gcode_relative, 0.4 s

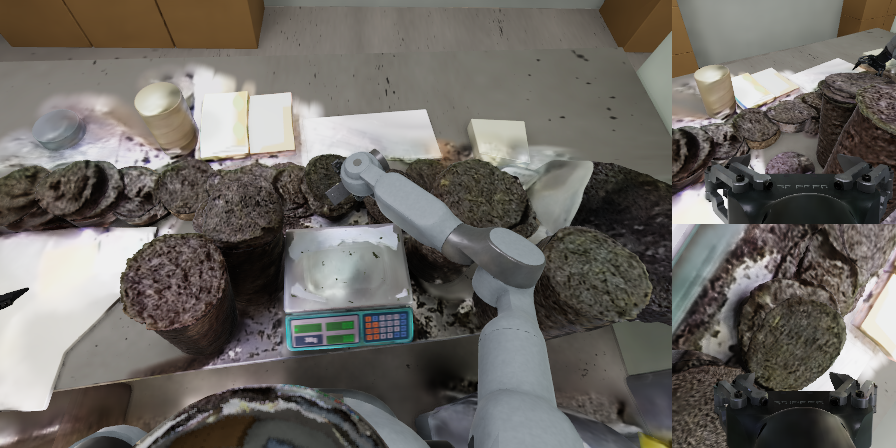R 711 -48 179, 53 11 -84, 63 61 48, 90. L 303 587 446, 71 -39 -58, -48 -87 0, 102. Camera 69 -27 1097, 47 1 -88, 1 -100 0

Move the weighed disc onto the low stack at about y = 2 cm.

T1 G91 G1 X-4.7 Y-1.6 Z25.6 A0.0 B0.0 C0.0 S90.4
